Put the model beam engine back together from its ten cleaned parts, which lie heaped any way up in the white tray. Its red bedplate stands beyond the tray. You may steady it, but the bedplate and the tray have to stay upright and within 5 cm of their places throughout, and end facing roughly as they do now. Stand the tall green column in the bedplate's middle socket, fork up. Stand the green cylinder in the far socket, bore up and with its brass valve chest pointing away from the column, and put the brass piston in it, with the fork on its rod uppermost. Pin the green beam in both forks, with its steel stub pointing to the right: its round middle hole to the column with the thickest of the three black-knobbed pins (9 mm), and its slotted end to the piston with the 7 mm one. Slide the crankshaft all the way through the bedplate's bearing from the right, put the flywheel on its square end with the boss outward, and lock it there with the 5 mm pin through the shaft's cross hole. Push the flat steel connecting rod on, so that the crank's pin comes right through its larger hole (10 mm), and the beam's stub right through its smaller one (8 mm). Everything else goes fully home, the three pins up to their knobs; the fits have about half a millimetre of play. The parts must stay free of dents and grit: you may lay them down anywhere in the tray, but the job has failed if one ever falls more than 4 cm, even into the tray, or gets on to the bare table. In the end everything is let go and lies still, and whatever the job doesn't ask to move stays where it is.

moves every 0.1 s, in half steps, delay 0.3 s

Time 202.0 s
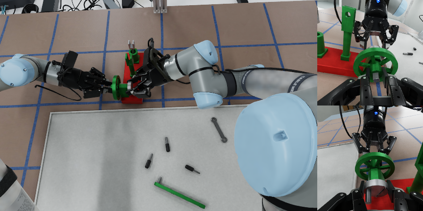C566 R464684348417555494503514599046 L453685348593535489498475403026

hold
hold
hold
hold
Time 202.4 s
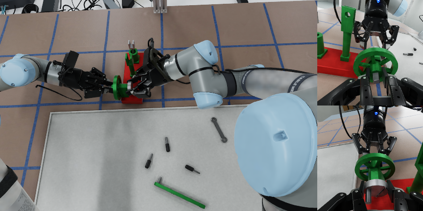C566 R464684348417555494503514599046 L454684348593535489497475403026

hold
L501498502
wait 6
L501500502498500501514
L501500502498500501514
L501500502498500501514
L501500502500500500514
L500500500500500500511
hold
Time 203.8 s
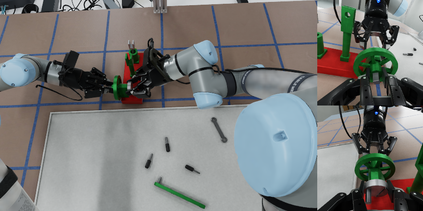C566 R464684348417555494503514599046 L454684348593535488498475403029

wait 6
L491496501
L482492503
L464472504
L447454506
L460424492501502502500
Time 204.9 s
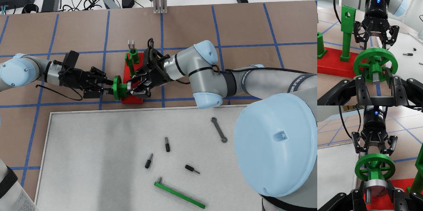C566 R464684348417555494503514599046 L453684348593535489498475403040

L478398479504506505500
L514380455506510508500
L546370434507514510500
L572366419510516510500
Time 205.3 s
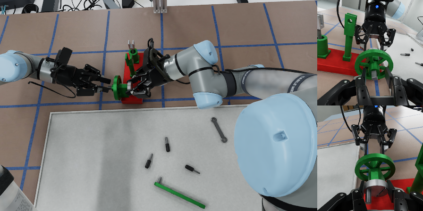C566 R464684348417555494503514599046 L448678348593536488497475403040

L589364408509518513500
L571398427507514510500
L574398425507516510500
L577396422508516511500
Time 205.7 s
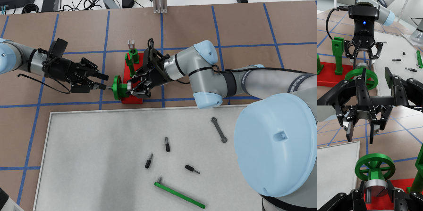C566 R464684348417555494503514599046 L454662341590540484493478403040

L563418437506514508500
L546440454505510506500
L528466470502506503500
L516484484
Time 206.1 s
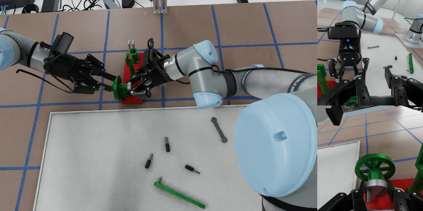C566 R464684348417555494503514599046 L463648331587545480487482403040

L509492491
L505498494
L502500496
hold
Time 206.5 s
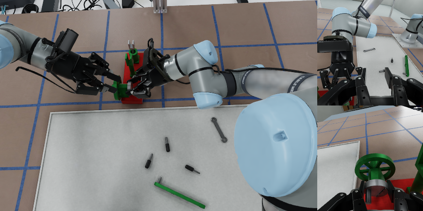C566 R464684348417555494503514599046 L466645329586546479485483403040

hold
hold
hold
hold
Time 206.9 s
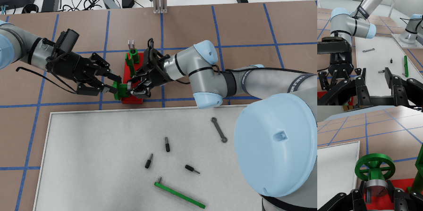C566 R464684348417555494503514599046 L466645328586546478485482403040

L504506499
L522522489502504503500
L546544474503510508500
L576570455505516511500
L602596434507524517500
L624616413511528519500
L641632391512532521500
L648638374516534523500
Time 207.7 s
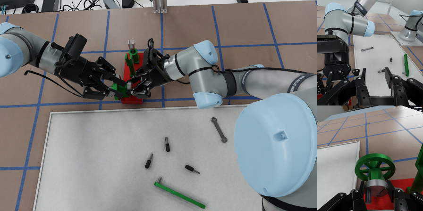C566 R464684348417555494503514599046 L472651325583549475481483403040

L649640358518534522500
L644634347519532523500
L633624345520530520500
L618610349520526518500
